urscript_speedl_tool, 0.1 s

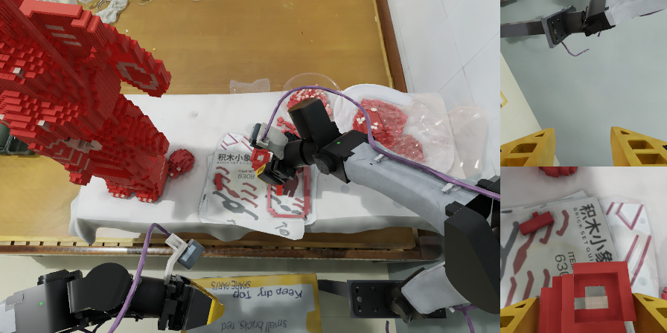R 35 667 247, -66 74 13, 28 7 96, 56. L -57 550 -56, 93 32 -15, 30 -94 -14, 35. Camera 747, 0 94 33, 100 0 0

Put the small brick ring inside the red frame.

speedl(in_tool([-0.164, -0.102, -0.123, 0.18, -0.01, -0.27]), a=5) # right
rq_move(213) # right
speedl(in_tool([0.000, 0.000, 0.000, 0.00, 0.00, 0.00]), a=5) # left
rq_move(158) # left
